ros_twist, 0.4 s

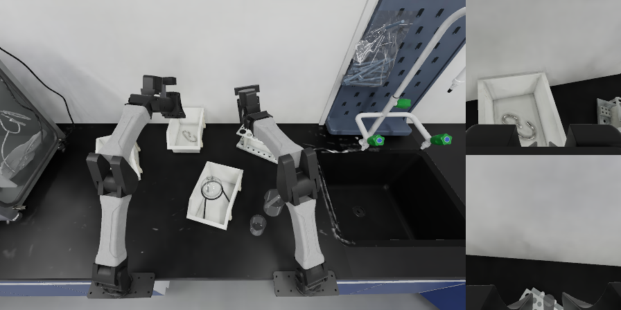R 609 -142 174, 89 -5 -45, 2 -99 15, 36. L 595 148 190, 70 -37 -61, -30 -93 22, 14. Camera -112 -64 812, 62 0 -78, -1 -100 0

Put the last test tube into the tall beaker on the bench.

right_twist: {linear: {x: 0.007, y: -0.001, z: -0.013}, angular: {x: 0.00, y: 0.00, z: 0.00}}
right_gripper: {position: 0.036}
left_twist: {linear: {x: 0.000, y: 0.000, z: 0.000}, angular: {x: 0.00, y: 0.00, z: 0.00}}
left_gripper: {position: 0.015}
